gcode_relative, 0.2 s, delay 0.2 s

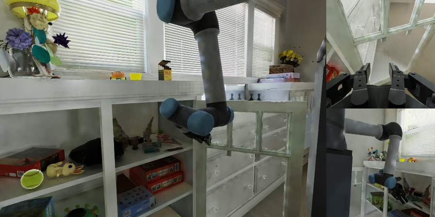R 431 -199 103, -15 -77 -62, -98 20 -1, 36. Camera 120 539 349, 59 -80 -11, -81 -59 -2

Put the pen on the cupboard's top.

G91 G1 X53.0 Y-16.6 Z-1.9 A-0.2 B0.1 C-0.1 S35.9
